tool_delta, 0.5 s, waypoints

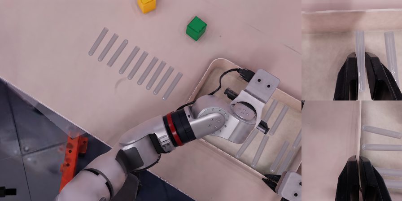R 234 879 71, -63 65 43, 46 -13 88, 4. L 220 906 235, 40 81 44, 81 -9 -57, 12. Camera 922, 0 97 26, 100 0 0

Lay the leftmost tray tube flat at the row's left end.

R501498500502500499496 L514503465499498503488
